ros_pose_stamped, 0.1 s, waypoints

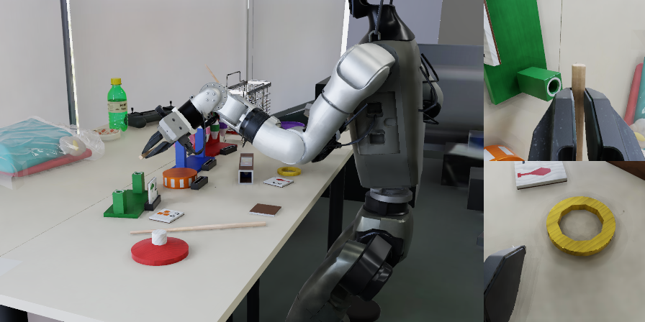R 177 -118 34, 44 75 -49, 86 -50 0, 76. L 416 194 97, 70 30 -65, 67 5 74, 7. Camera -159 1178 400, 34 -90 -27, -93 -35 0
right_pose: {position: {x: 0.1773, y: -0.1183, z: 0.0335}, orientation: {x: -0.747, y: -0.430, z: -0.440, w: 0.251}}
right_gripper: {position: 0.0757}
left_pose: {position: {x: 0.4155, y: 0.1943, z: 0.0970}, orientation: {x: 0.580, y: 0.698, z: 0.374, w: 0.190}}
left_gripper: {position: 0.0067}

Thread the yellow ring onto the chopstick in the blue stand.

right_pose: {position: {x: 0.1796, y: -0.1131, z: 0.0275}, orientation: {x: -0.749, y: -0.428, z: -0.439, w: 0.251}}
right_gripper: {position: 0.0762}
left_pose: {position: {x: 0.4163, y: 0.1942, z: 0.0976}, orientation: {x: 0.581, y: 0.698, z: 0.375, w: 0.189}}
left_gripper: {position: 0.0000}
